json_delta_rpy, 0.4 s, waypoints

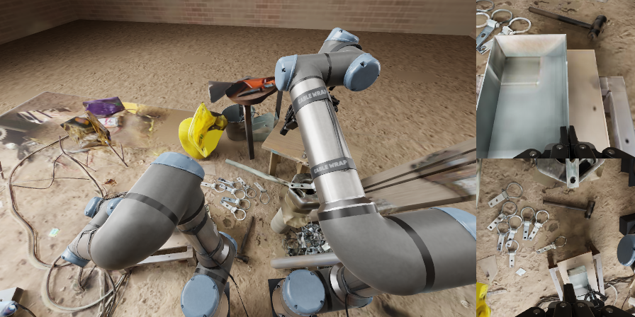R 434 -152 632, -7 39 -92, -97 17 15, 0. L 299 373 201, 4 -58 -81, -100 -7 0, 4. Camera -114 27 1090, 68 -2 -73, -5 -100 -3

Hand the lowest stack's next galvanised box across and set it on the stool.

{"right": {"position": {"x": 0.0, "y": 0.0, "z": 0.1}, "rotation": {"roll": 0.0, "pitch": -0.1, "yaw": 0.0}}, "left": {"position": {"x": -12.7, "y": 4.2, "z": -9.0}, "rotation": {"roll": -0.3, "pitch": 0.1, "yaw": 0.8}, "grip": 0.00}}
